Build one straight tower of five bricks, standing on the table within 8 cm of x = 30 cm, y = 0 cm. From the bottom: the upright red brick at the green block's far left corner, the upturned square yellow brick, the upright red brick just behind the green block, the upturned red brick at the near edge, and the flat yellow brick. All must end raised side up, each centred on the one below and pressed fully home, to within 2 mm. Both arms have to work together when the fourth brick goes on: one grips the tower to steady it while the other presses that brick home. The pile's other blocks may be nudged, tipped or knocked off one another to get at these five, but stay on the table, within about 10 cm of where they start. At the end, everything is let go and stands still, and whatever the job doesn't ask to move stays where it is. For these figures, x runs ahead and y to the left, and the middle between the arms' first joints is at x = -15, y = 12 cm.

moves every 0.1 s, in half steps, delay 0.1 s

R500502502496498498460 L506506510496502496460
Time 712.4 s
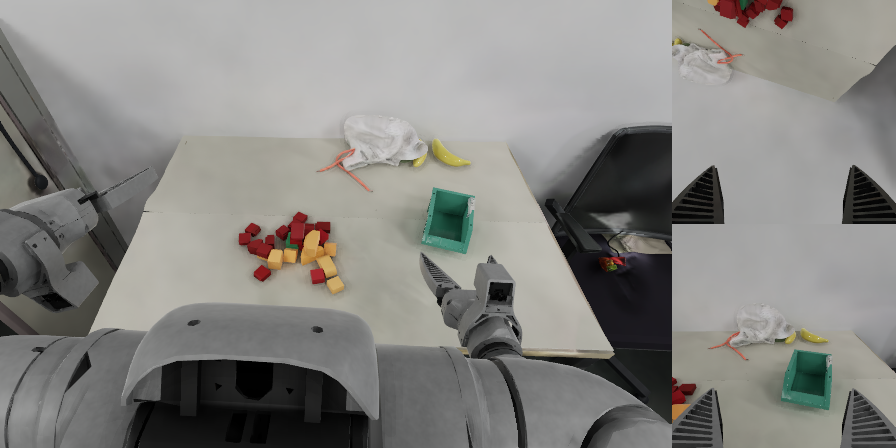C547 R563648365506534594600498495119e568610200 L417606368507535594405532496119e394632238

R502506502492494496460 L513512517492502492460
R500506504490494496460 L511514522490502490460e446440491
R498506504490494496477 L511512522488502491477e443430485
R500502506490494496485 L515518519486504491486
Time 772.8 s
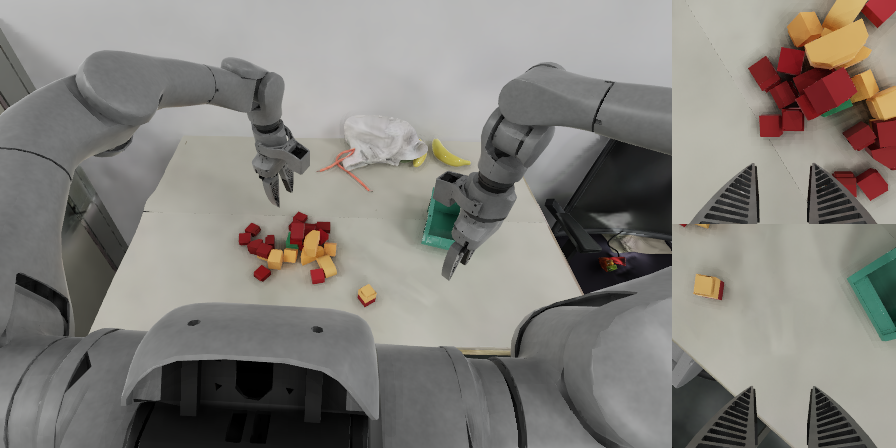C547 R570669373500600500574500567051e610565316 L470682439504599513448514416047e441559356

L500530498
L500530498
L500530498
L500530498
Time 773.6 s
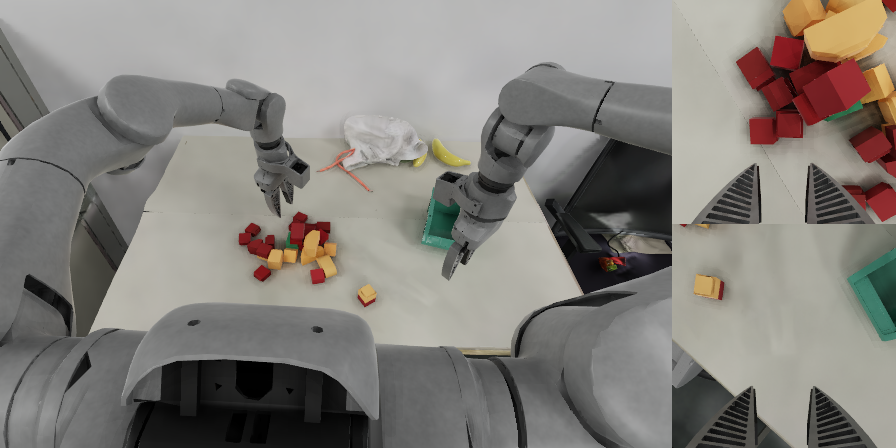C547 R570669373500600500574500567051e610565316 L470693439504599514448514416045e443566357

L500530498
L500526498
L502524498
L502522498
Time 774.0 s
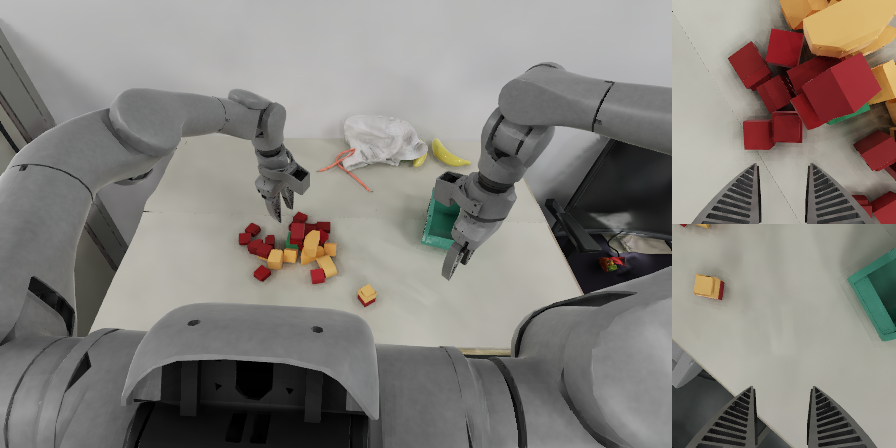C547 R570669373500600500574500567051e610565316 L470698439504599514448514416045e445570357

L502522498
L502522498
L502522498
L502516498
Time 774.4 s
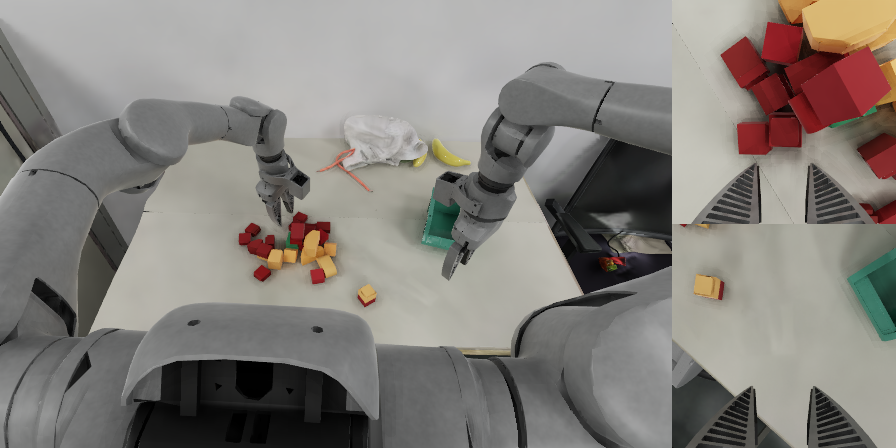C547 R570669373500600500574500567051e610565316 L470702439504599514448514416045e446574357

L502510498
L508506496
L514502491
L516502491
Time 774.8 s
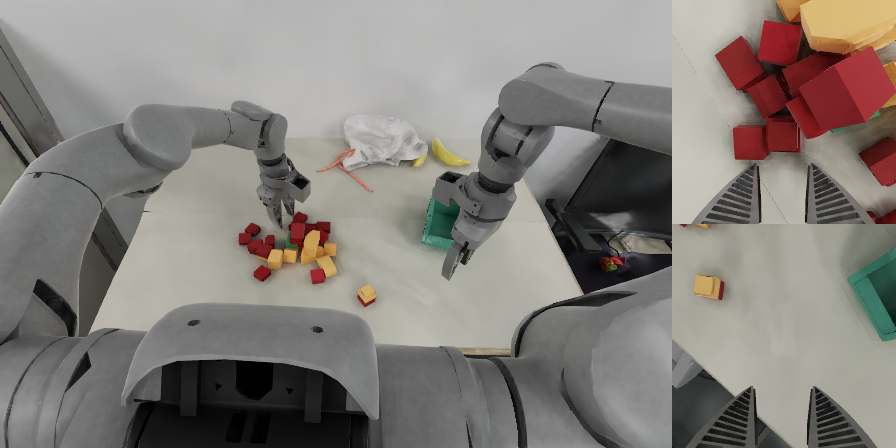C547 R570669373500600500574500567051e610565316 L470704439504599513448513416045e447576357

L514498493
L516498491
L516498491
L516500491
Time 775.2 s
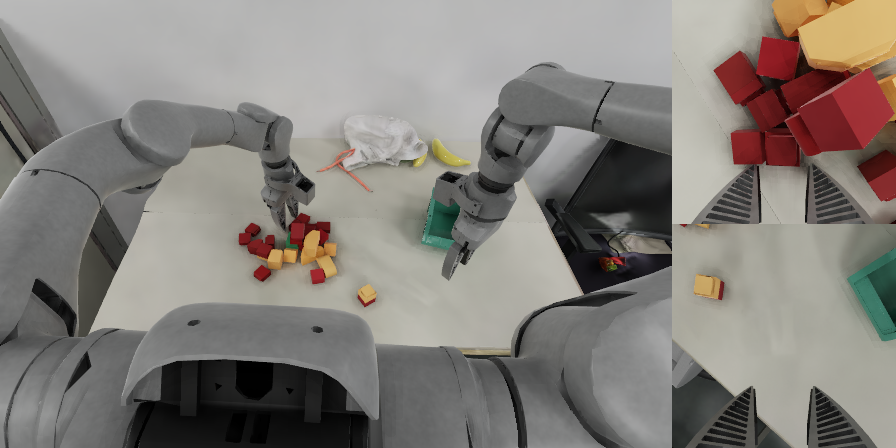C547 R570669373500600500574500567051e610565316 L473704437504599513447513416045e447574357

L516500491
L518500491
L518502491
L514502493500500500460
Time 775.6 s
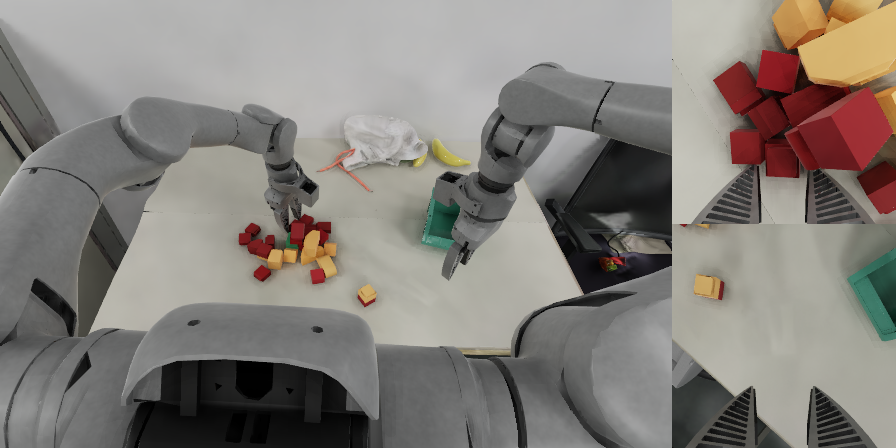C547 R570669373500600500574500567051e610565316 L475704435503599514448513416045e447573357

L508500498500500500460
L504498500500498498471
L502500500500498498471
L502500500500498498471
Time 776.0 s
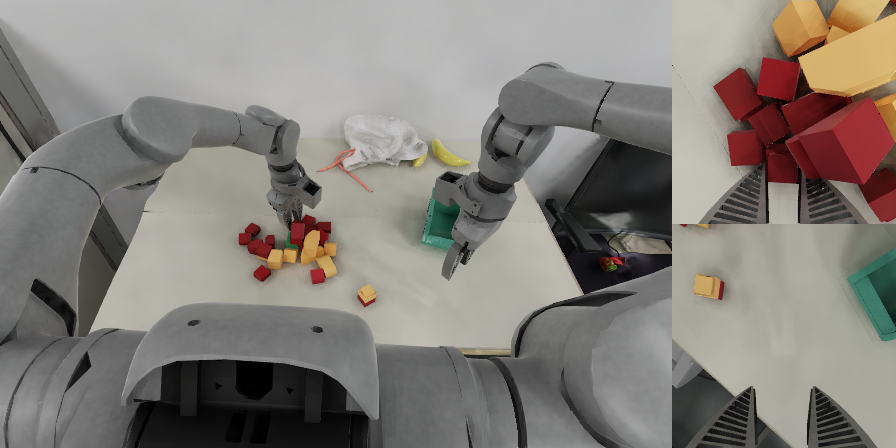C547 R570669373500600500574500567051e610565316 L476704435503599514447513416030e448573356

L498498502
L492498504
L488494509
L486494507
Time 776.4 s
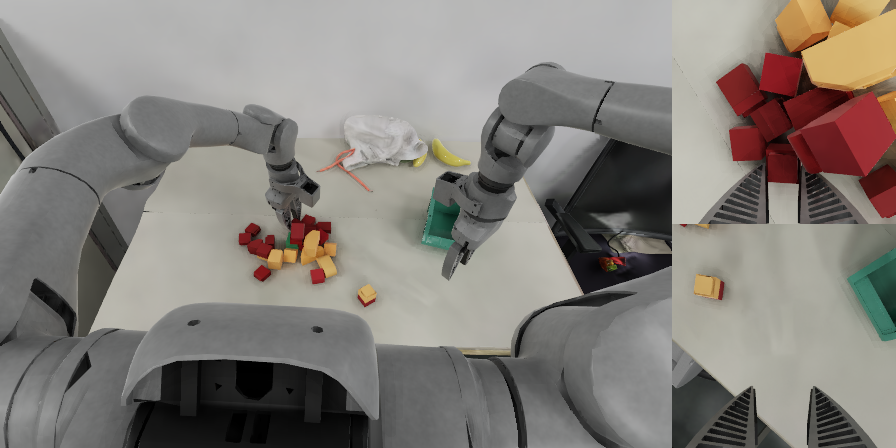C547 R570669373500600500574500567051e610565316 L475704436504599514448514416030e447572357

L486490503
L488486501
L494478500
L496474498
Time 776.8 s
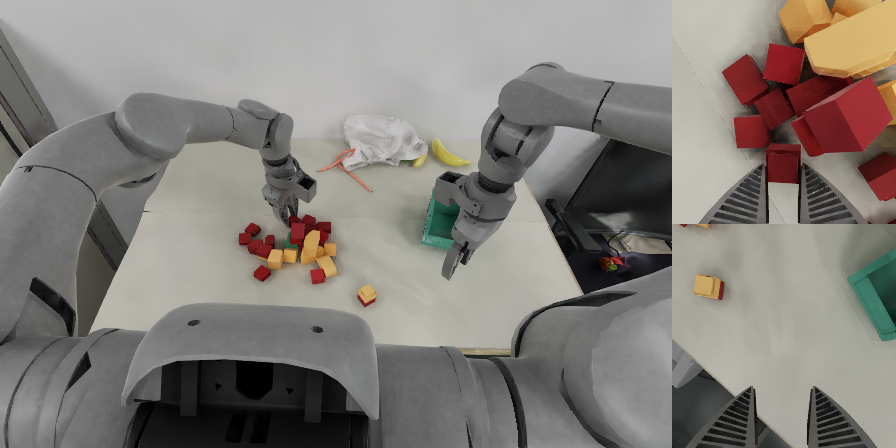C547 R570669373500600500574500567051e610565316 L474701437504599514448514415030e446571357

L498470498
L498476498
L498476498
L498474498
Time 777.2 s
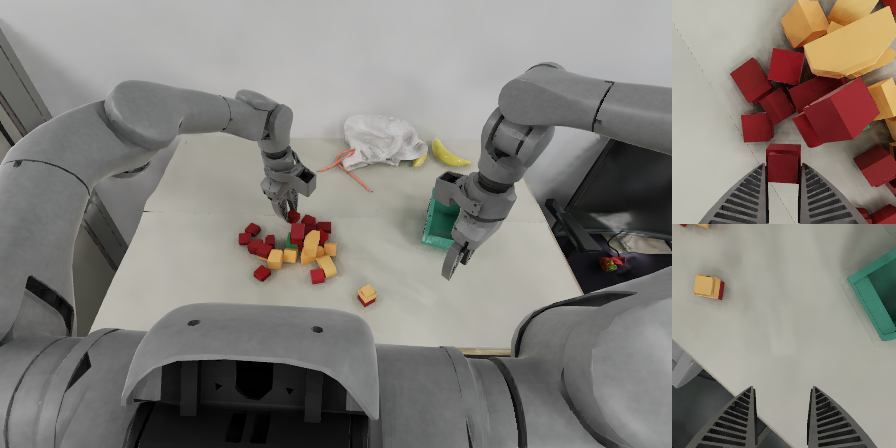C547 R570669373500600500574500567051e610565316 L474697437504599514448514416030e445567357

L498470500
L498478498
L500476498
L500472498
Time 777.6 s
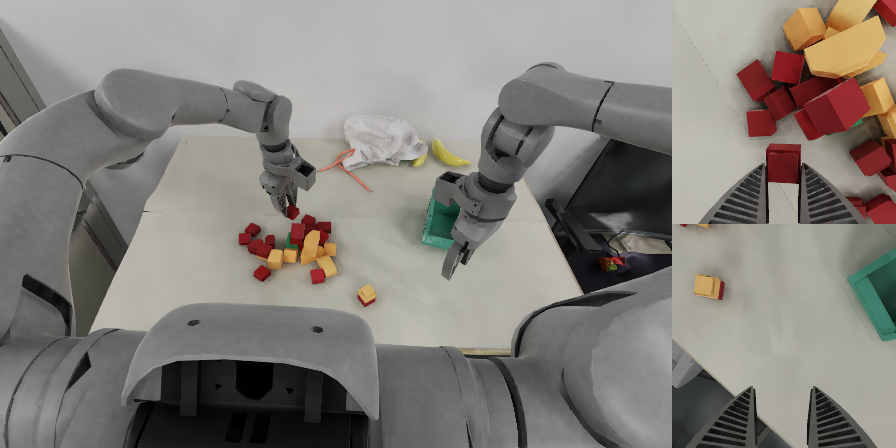C547 R570669373500600500574500567051e610565316 L473692437504599514448514416030e443564356

L500468498
L500476498
L500476498
L500474498
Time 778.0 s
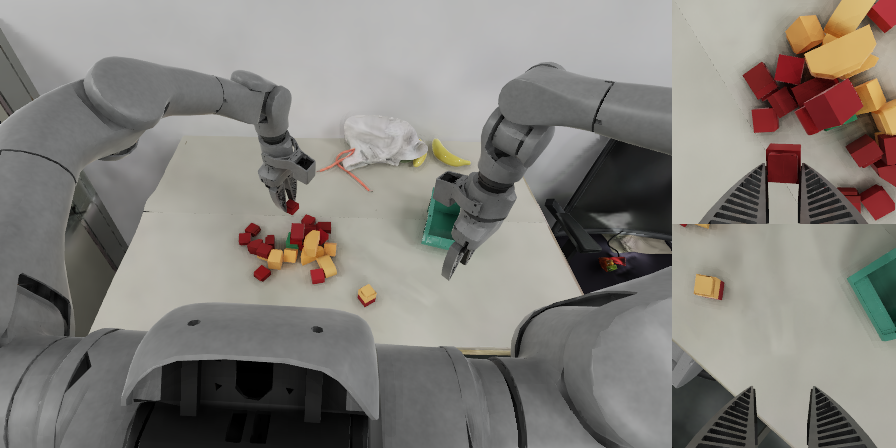C547 R570669373500600500574500567051e610565316 L473686437504599514448514416030e442560356

L502468498
L502476498
L500476498
L500474496
